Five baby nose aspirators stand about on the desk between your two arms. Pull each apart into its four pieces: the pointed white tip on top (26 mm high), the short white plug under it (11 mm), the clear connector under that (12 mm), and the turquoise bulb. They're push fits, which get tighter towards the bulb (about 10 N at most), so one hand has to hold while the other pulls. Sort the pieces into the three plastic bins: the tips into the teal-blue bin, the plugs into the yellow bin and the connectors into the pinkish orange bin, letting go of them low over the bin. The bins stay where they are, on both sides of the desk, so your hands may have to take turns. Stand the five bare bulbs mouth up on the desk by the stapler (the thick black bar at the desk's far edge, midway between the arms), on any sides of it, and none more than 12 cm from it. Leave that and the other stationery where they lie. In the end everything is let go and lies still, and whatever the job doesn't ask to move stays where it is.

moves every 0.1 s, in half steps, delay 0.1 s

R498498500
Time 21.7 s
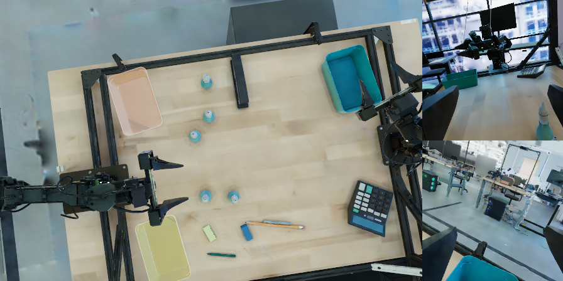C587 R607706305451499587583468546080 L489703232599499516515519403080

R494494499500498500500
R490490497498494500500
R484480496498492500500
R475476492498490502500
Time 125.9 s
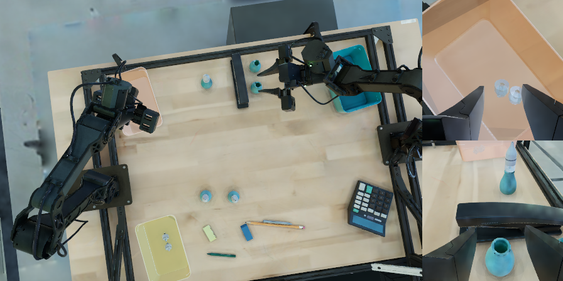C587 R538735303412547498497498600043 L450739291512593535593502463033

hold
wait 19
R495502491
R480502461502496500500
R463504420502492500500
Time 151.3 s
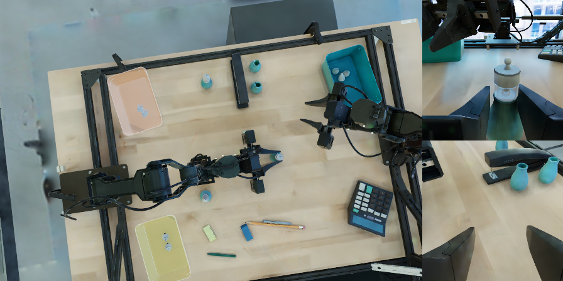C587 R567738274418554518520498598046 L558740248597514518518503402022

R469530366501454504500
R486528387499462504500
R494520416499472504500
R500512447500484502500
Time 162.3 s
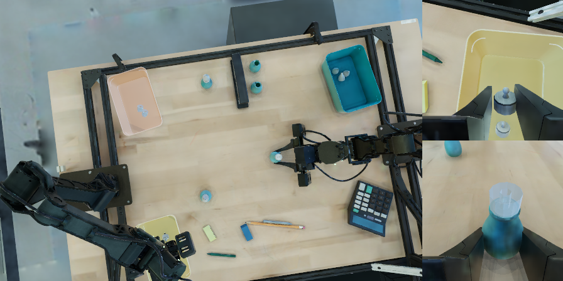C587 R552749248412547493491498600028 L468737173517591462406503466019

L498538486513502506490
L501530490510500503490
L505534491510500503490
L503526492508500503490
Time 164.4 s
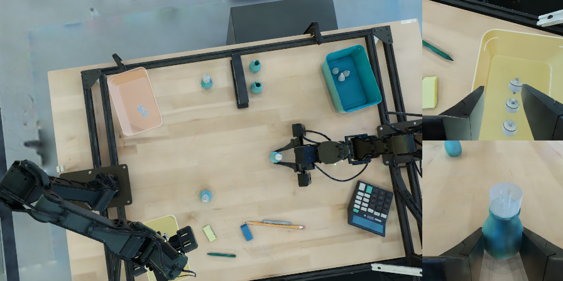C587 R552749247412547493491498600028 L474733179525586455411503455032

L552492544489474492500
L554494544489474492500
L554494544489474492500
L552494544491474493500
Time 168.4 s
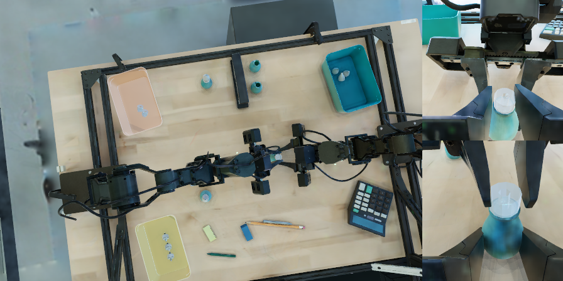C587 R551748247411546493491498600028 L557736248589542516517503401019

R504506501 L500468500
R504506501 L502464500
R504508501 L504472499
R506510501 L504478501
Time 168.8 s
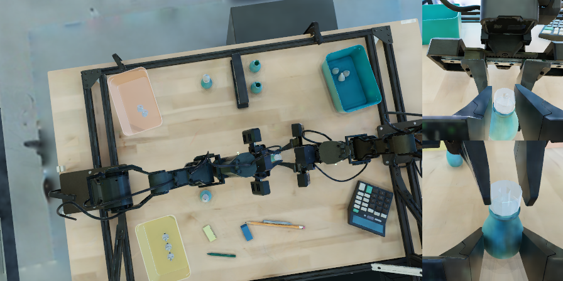C587 R550747247411544493491498600028 L556733248588544516516503401019

R506510501 L504482499
R496494499 L500496500
R496494499
hold
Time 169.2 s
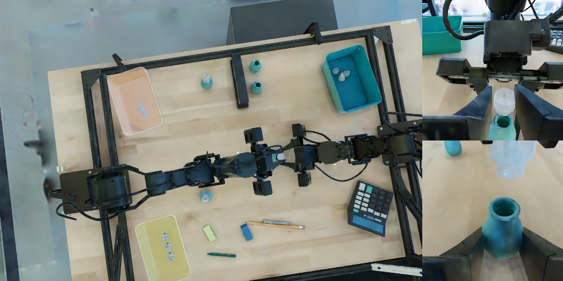C587 R552750247412547493491498600028 L557730248590541517517503401019

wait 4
L485500508499494504490
L468502513497490506490
L448502521497486508490
L438502525497482510490
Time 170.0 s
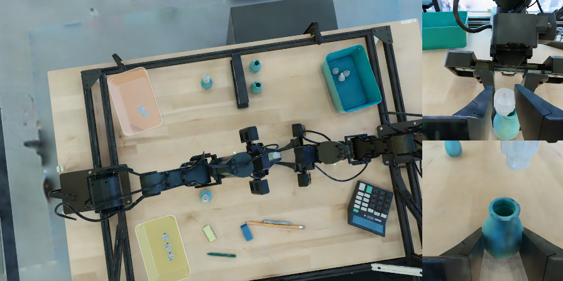C587 R552749247412547493491498600028 L552730251587544521522503402019

L433502527496482512490
L433502527496482512490
L433502529496480512490
L433502527496480512490
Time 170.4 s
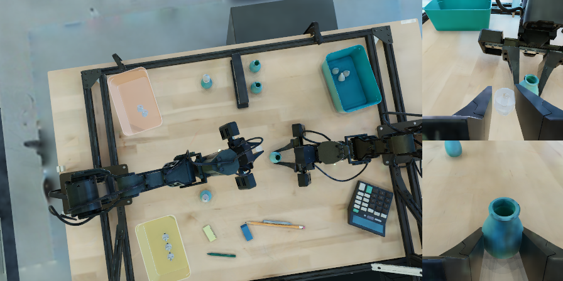C587 R552749247412547493491498600028 L539730257580551531534503406019

L433502529495480509490
L433504529495482509490
L433504527495482509490
L431502526494482511490
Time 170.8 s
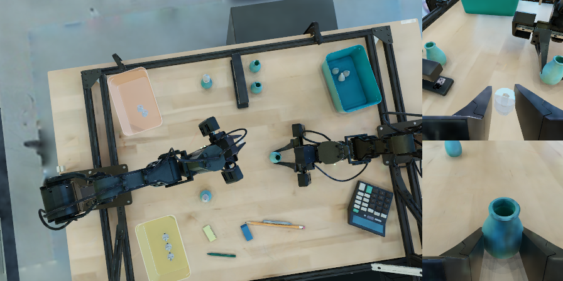C587 R552749247412547493491498600028 L525730263572558539546503411019

L433500527495480509490
L431504526492480511490
L431504526492482511490
L433502527493482509490
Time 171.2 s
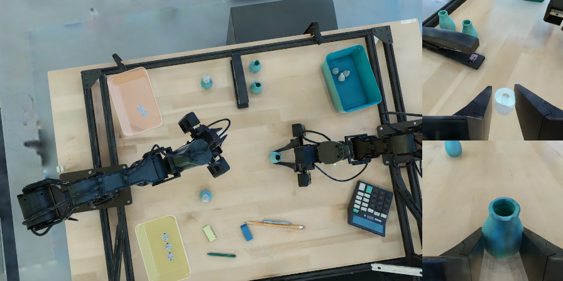C587 R552749247412547493491498600028 L512731269561564546558503418019

L433502527493482509490
L433502527493480509490
L433500527493480509490
L434500525493482507490
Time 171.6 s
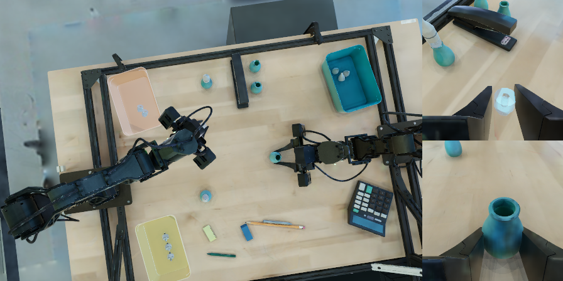C587 R552749247412547493491498600028 L499731275551570550568503427019

L433500527493482507490
L434502525491482509490
L434500525491482507490
L433500527491482507490
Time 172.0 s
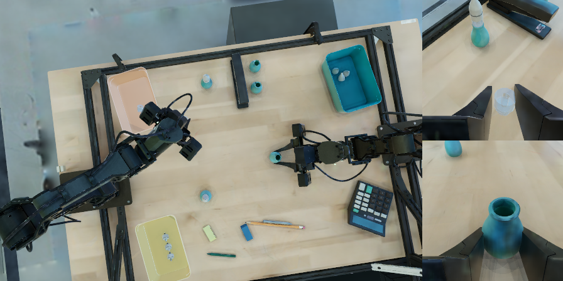C587 R552749247412547493491498600028 L485731281540576552577503437019

L431502526491482507490
L434502525491482507490
L436498525491482507490
L435498527491482507490
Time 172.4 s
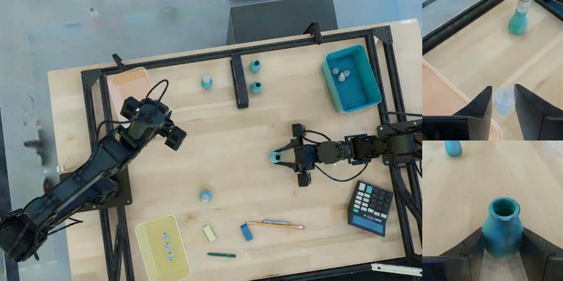C587 R552749247412547493491498600028 L472731287530580551585503447019

L436498525491482505490
L436500525489482504490
L435502527489482504490
L435502527489482506490
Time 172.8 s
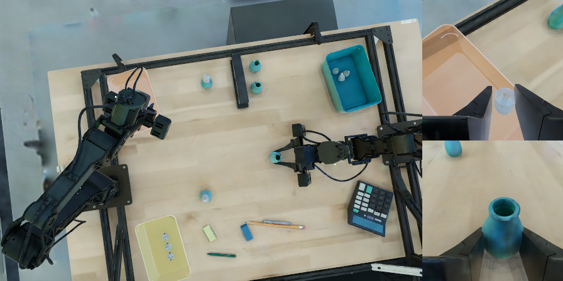C587 R552749247412547493491498600028 L459731292520585549591502459019

L441518528485484508490
L451530529481486507490
L470550526479490507490
L485558522479494507490
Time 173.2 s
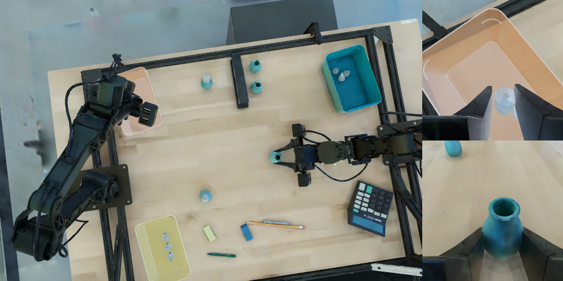C587 R552749247412547493491498600028 L448739298510592538595502468019

L498538512487498504490
L501530510492500503490
L504534511490500502490
L503526507492500503490
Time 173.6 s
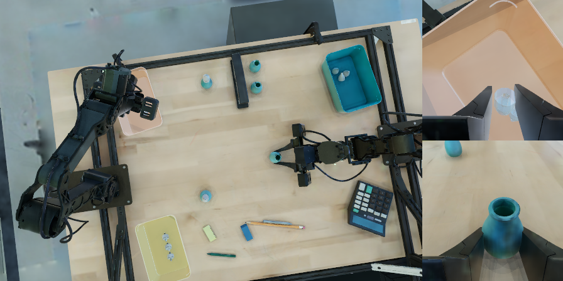C587 R552749247412547493491498600028 L448746300508595531595502469019

L502510502498500500515
L500504502500500500515
L500494498502500500512
L501480496504502499500
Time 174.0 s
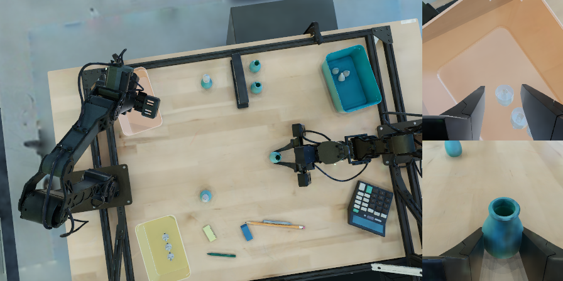C587 R552749247412547493491498600028 L449746300508595531595502468033

L498462490508500497500
L496452485511500496500
L497468492508500497500
L498490498
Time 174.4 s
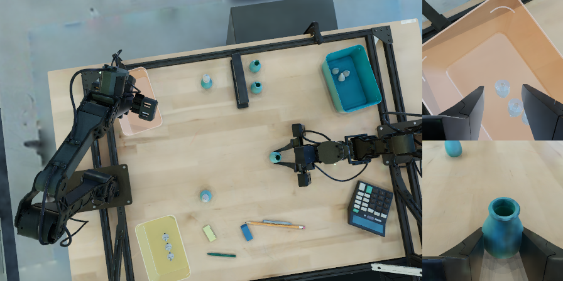C587 R552749247412547493491498600028 L448739299510593536595502469033

hold
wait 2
R495500518500506500490
R484500564500522500490
R473494625500544500490
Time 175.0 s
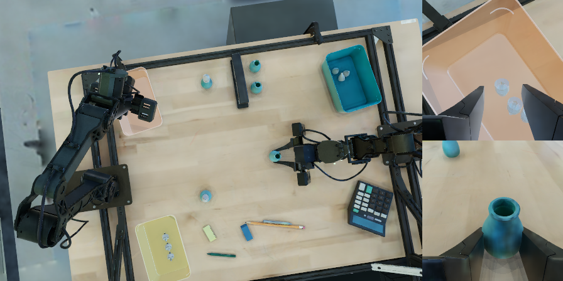C587 R550749252412547498496498600028 L448739299510593536595502469033

R474488674498562500490
R492484705498574500490
R513480712500574502490
R532482697500568502490
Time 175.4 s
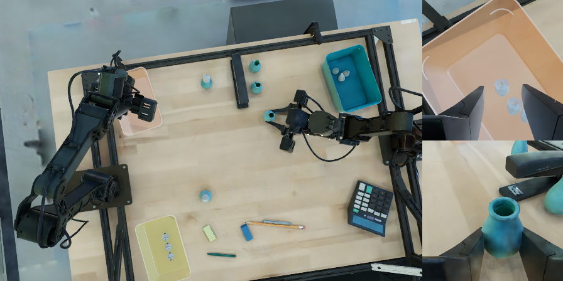C587 R546747291421547539543498590028 L448739299510593536595502469033

R537482657500556502490
R530490597500536500490
R513494538500514500490
R503500507
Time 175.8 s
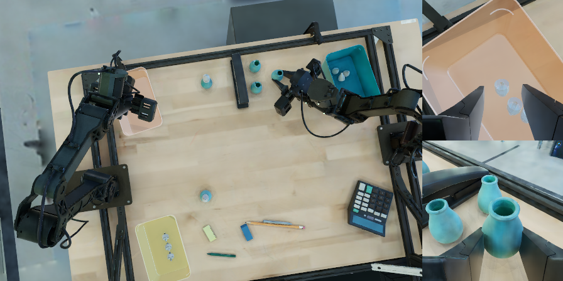C587 R551745313434547559566498575028 L448739299510593536595502469033

hold
hold
hold
hold
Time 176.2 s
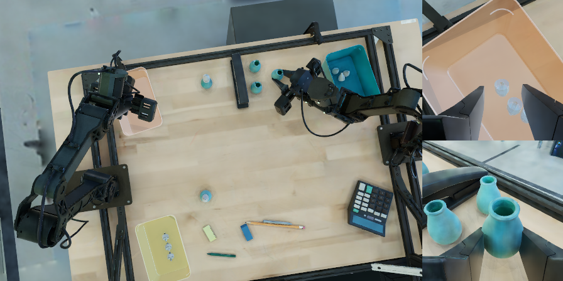C587 R551745313434547558565498576028 L448739299510593536595502469033

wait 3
R493506503
R491512509
R488516510
R486516510
R486514510
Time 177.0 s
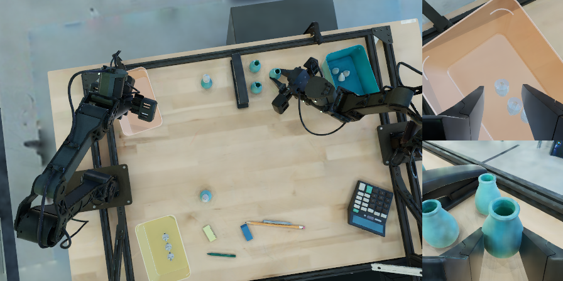C587 R549748315434547558565498576028 L448739299510593536595502469033

R486514512
R491518509
R491516507
R496512501500500500516
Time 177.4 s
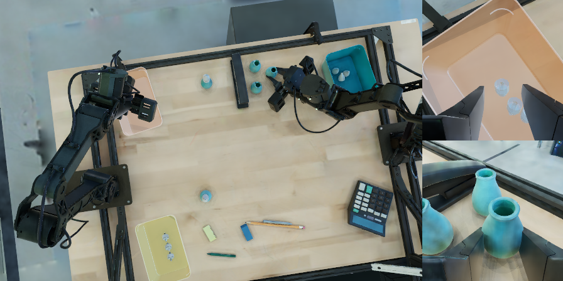C587 R547751317434547558565498576028 L448739299510593536595502469033

R497506504500500500516
R500504500500500500512
hold
R502492500
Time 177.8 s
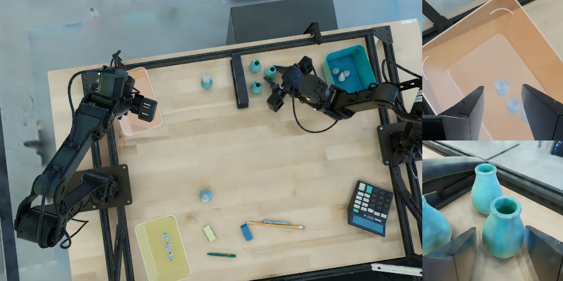C587 R547751317434547558565498576043 L448739299510593536595502469033

R500480498
R502474498
R504476499
R502474498
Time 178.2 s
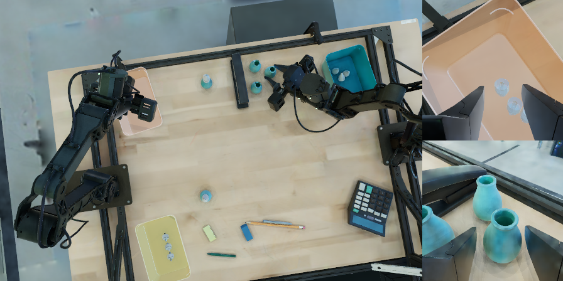C587 R547747317434547558565498576043 L448739299510593536595502469033

R502474498
R502472498
R502472498
R502474498
